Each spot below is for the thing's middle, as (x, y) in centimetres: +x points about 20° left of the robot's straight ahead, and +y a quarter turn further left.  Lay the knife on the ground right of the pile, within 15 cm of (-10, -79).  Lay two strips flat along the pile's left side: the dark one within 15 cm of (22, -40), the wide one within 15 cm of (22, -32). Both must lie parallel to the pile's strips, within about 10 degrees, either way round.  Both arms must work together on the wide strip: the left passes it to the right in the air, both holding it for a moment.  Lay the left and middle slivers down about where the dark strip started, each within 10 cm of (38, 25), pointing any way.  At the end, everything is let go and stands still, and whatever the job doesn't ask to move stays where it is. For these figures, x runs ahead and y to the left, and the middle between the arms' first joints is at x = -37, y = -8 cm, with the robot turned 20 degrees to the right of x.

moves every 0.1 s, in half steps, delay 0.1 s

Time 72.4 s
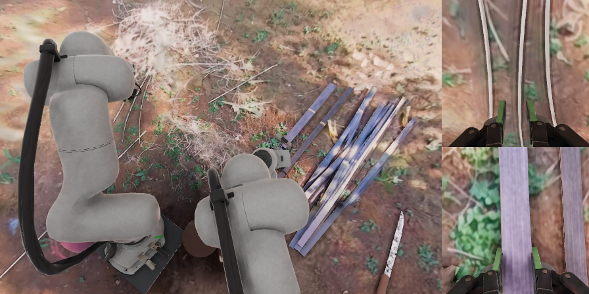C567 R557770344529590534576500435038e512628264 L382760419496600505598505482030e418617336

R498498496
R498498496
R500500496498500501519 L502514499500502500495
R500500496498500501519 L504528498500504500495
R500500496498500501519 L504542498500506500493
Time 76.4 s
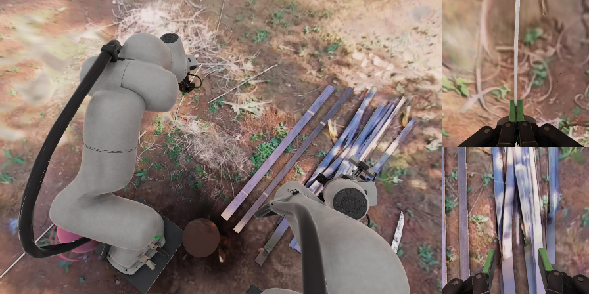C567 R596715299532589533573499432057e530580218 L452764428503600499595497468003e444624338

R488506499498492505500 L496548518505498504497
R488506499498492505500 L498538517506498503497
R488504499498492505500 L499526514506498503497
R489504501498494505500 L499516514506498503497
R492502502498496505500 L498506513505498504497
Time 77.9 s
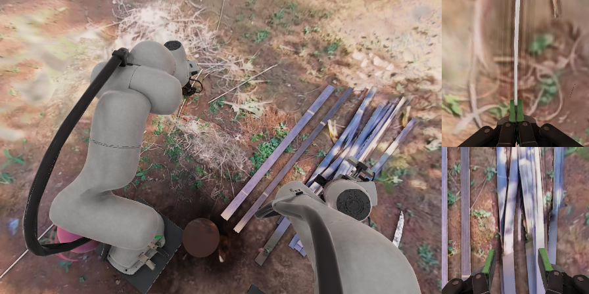C567 R594715298529590533576500435057e532580216 L452771430502600500595498468003e445631341

R500498504 L497504504
R502498504
hold
hold
hold
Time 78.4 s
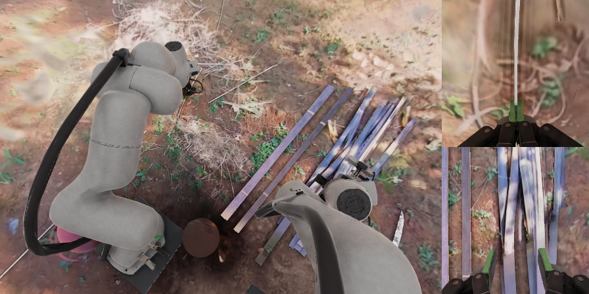C567 R594715298528590533576500435057e532580216 L452771431501600501595500469003e445631341

L501498497500498500527
L501498497500498500527
L501498497500500500524
L501498497500500500514
L500498496
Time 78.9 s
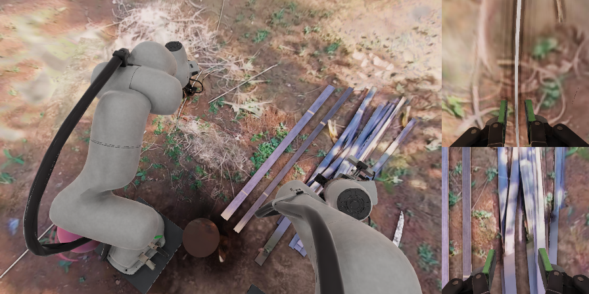C567 R594715299528590533576500435057e532580216 L452771431501600501595500469030e445631341

L498498496
hold
hold
L500498496
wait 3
L500498496
L498498496
L500478496
L498458496
L494418497
L487384493499498503500
L451360485499496503500
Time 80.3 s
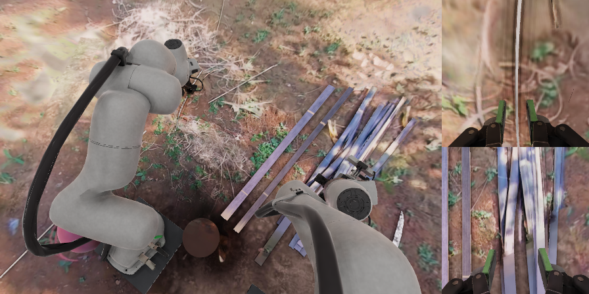C567 R595715298529590533576500435057e532580216 L452765434501600504595500469030e444627339

L415350478497494504500
L375372470497494504500
L349398465497496504500
L333434465
L327458466496500500500
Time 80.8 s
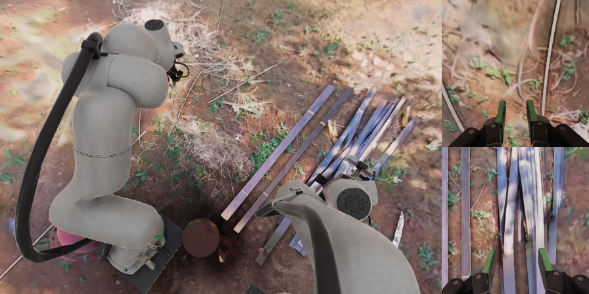C567 R595715298529590533576500435057e532580217 L430744434498600506597504474030e437614334

L330472471496500500500
L333478477
L336484482497502499500
L338488485497502499500
L343502492500500500500
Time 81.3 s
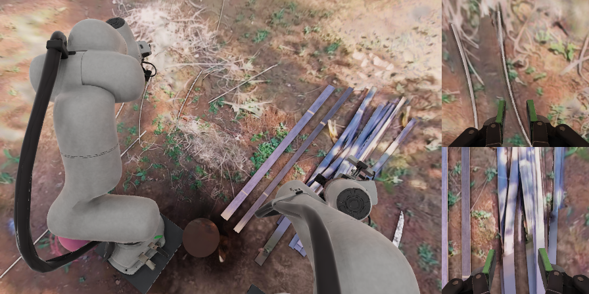C567 R595715298529590533576500435057e532580217 L396742431495600506597506477030e424612333

L345520500
L383552506502500499500
L418582512
L462586518
L492580523
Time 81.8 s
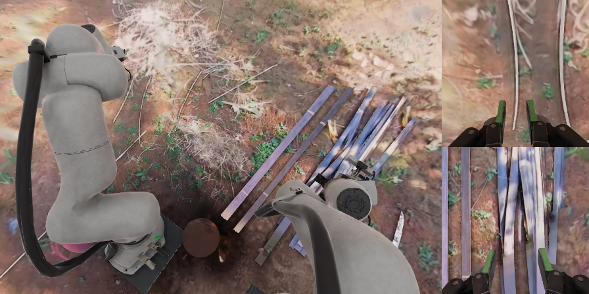C567 R594715298529590533576500435057e532580217 L373749428494600506598507479030e415616335

L503560526
L502544524
L498524522
L496512518
L496504518
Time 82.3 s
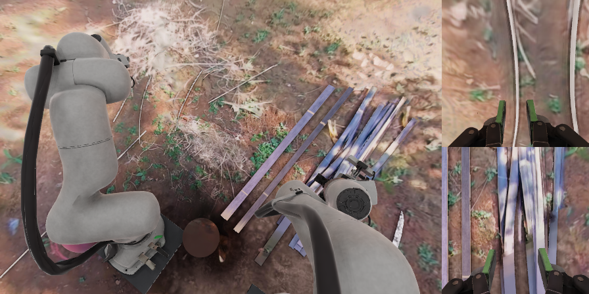C567 R595715298529590533576500435057e532580217 L374758429493600506597508479030e414623338

L497502515
L499502514
L498504513
L499504512
L498504513
L499504512
L498504513
L499504512
L498504513
L498504513
L499504512
L500518513503502496495
L501534515503502496495
L501550518503500496493
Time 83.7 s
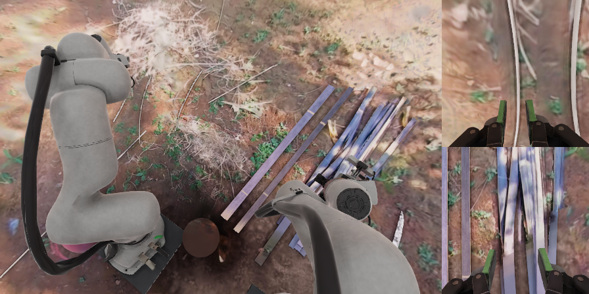C567 R595715298529590533576500435057e532580217 L374759429493600506597508479025e414625339

L501560518
L499558519
L497552520
L497538520
L496528518
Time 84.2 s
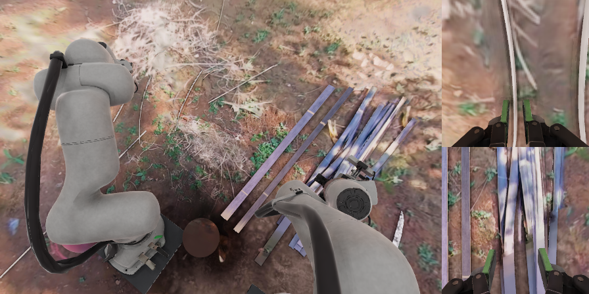C567 R595715298529590533576500435057e532580217 L374768429493600506597508478021e414630341

L496518518
L498514517
L497512515
L499512514
L499510514
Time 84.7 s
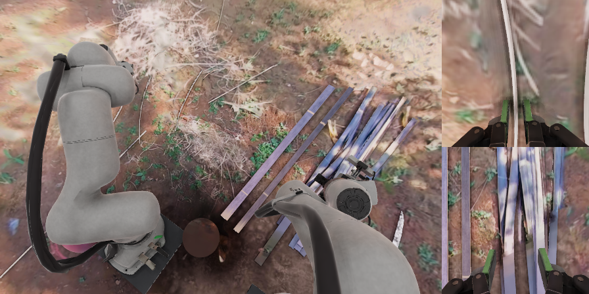C567 R595715298529590533576500435057e532580217 L374770430493600506597508478021e413633342

L499508514
L499506514503500496479
L498506513503500496479
L498506513503500496483
L499506512503500496494
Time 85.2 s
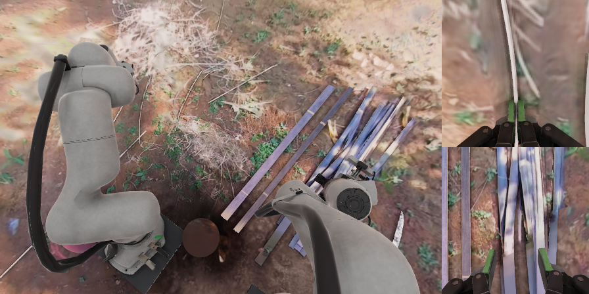C567 R595715298529590533576500435057e532580217 L374771430493600506597508478005e413633342

L499506512
L499506512
L499506512
L499506512
L499506512
L499506510
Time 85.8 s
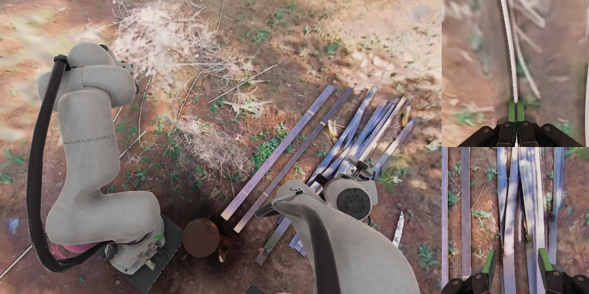C567 R595715298529590533576500435057e532580217 L374771431494600507598508479004e413633342

L499504507
L501504506
L500504504
L501488502
L502470499
L503444496
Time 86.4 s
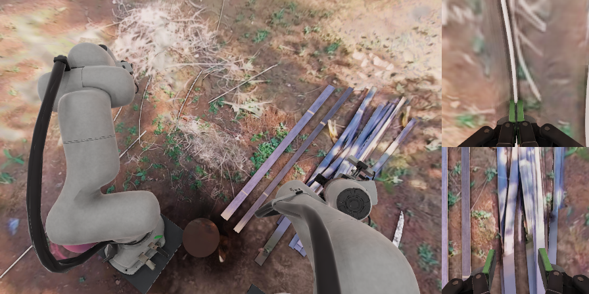C567 R595715298529590533576500435057e532580217 L374771432494600508598507479004e413633342

L507420492
L537396489495504496496
L570384478491506496496
L615396470488506495496
L649416465489506497496
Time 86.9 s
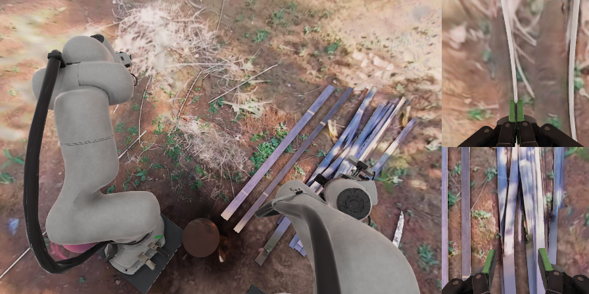C567 R595715298529590533576500435057e532580217 L380757436496599510597506477004e416626340

L667444460489502497496
L670464456488502499496
L663474457488500499496
L657478458489500501496
L652490461489500501496
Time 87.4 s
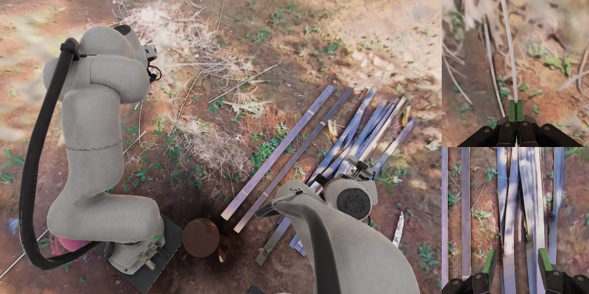C567 R595715298529590533576500435057e532580217 L413752436500600507597502474004e429619337

L648500463489500501496
L627528466489502501496
L604556469489502501496
L559574475490500503496
L526582486493500504496
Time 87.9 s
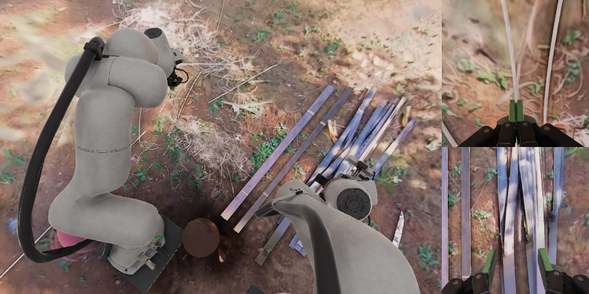C567 R595715298529590533576500435057e532580217 L440758432502600503596499472004e438621338

L504570498
L495554503
L494542506
L497534506
L497520506
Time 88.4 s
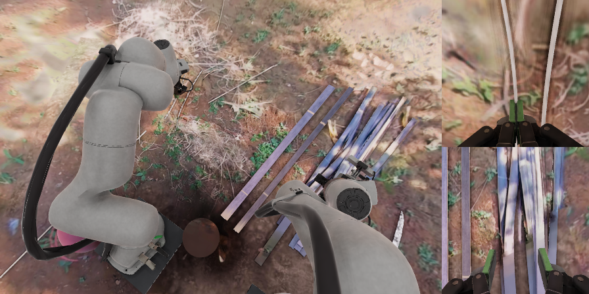C567 R595715298529590533576500435057e532580217 L441770431501600501596499472004e440628341

L496510505
L496502505
L496496502
L496496502501498502526
L497496499498498501526
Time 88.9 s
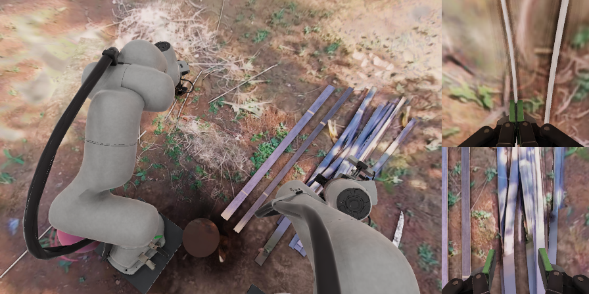C567 R595715298529590533576500435057e532580217 L441771432501600502596499471006e440631341

L496496497498498501523
L496498497498498501513
L496498497
L496498497
L496498497
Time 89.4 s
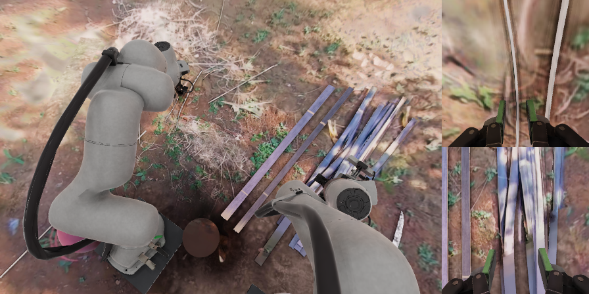C567 R595715298529590533576500435057e532580217 L441771432501600502596499472030e440631341

L496498497
L496498497
L498498496
L498498496
L498498496
L498498496
L498498496
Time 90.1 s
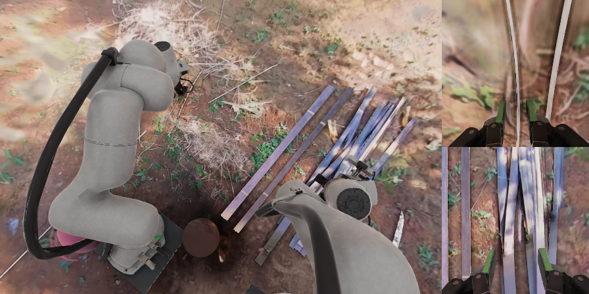C567 R595715298529590533576500435057e532580217 L440771432501600502596500472030e439630341

L501482497
L501464497
L501432497
L499404494
L486374483
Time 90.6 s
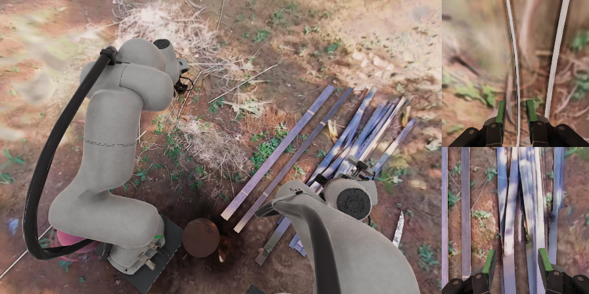C567 R595715298529590533576500435057e532580217 L441766434501600502596499472030e439627340

L474356469
L458362452
L450374441
L451404438
L458428439
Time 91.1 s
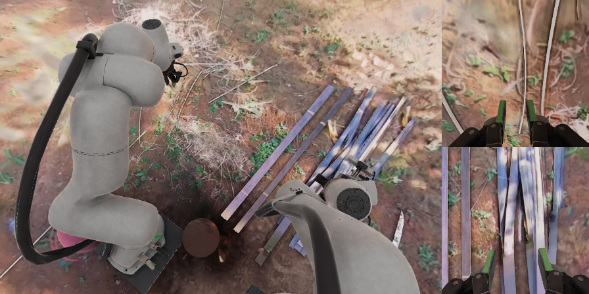C567 R595715298529590533576500435057e532580217 L434744433501600502597500474030e437614334

L472458449
L486476457
L495488466
L497490474
L499490478
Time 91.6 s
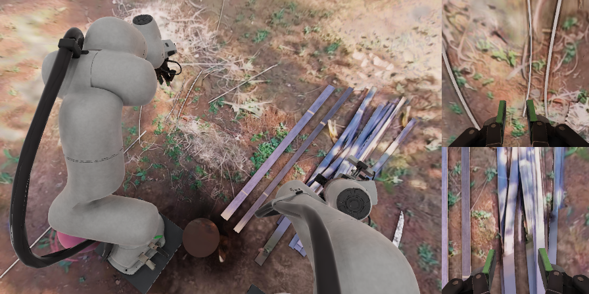C567 R595715298529590533576500435057e532580217 L431740429501600501597500474030e435608330

L498488480
L498488480
L498488480
L498488480
L498488480
L499490482
L500492487
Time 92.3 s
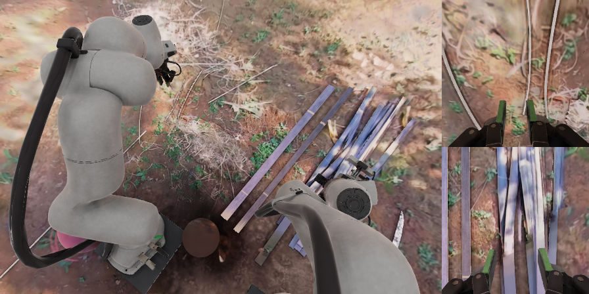C567 R595715298529590533576500435057e532580217 L431739427501600501596499473030e435607329

L501494493
hold
hold
hold
hold
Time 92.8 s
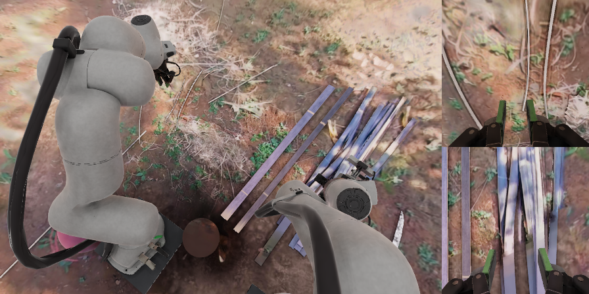C567 R595715298529590533576500435057e532580217 L431738426501600500596499472030e435606328

hold
hold
hold
hold
hold
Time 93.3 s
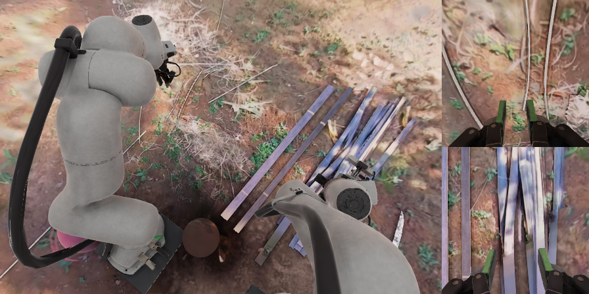C567 R595715298529590533576500435057e532580217 L431738426500600501596500472030e435606328

hold
hold
hold
hold
hold
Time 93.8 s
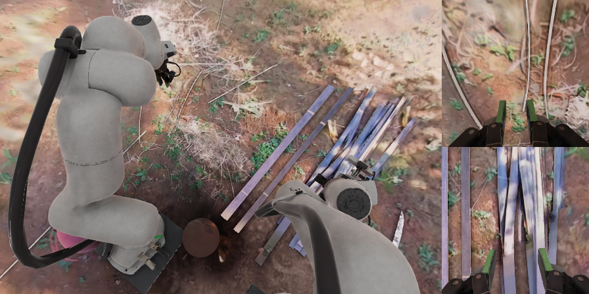C567 R595715298529590533576500435057e532580217 L431738426501600501596500472030e435606328

hold
hold
hold
hold
hold
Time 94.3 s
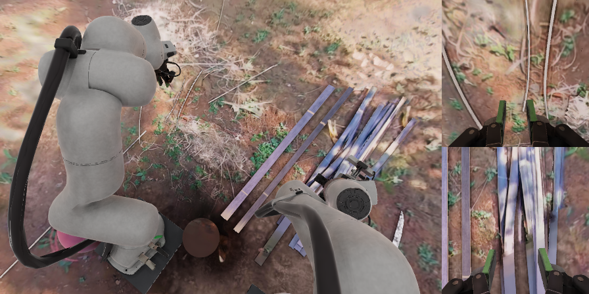C567 R595715298529590533576500435057e532580217 L431738426501600501596500472030e435606328

done
